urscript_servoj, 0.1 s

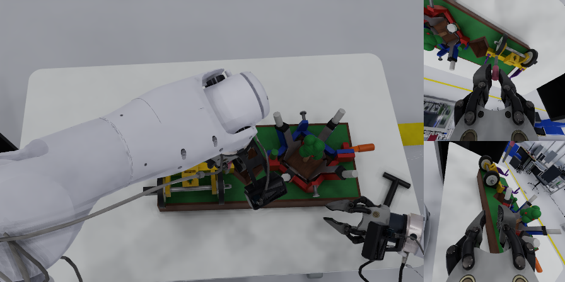R joints 6 -25 -67 -104 -53 11 -50, 331 -184 158, 37 91 -18, 85 -26 45, 22. L joints -35 -85 43 -86 66 -57 16, 420 22 253, 1 -5 -100, -42 91 -5, 13. Camera 139 72 1019, 39 -2 -92, -6 -100 0
servoj([0.1073, -0.4400, -1.1755, -1.8076, -0.9273, 0.1989, -0.8652]) # right
rq_move(204) # right
servoj([-0.6034, -1.4750, 0.7432, -1.4996, 1.1596, -0.9997, 0.2797]) # left
rq_move(224) # left

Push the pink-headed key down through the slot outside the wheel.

rq_move(202) # right
servoj([-0.6264, -1.5210, 0.8142, -1.4936, 1.3582, -0.8675, 0.5098]) # left
rq_move(255) # left
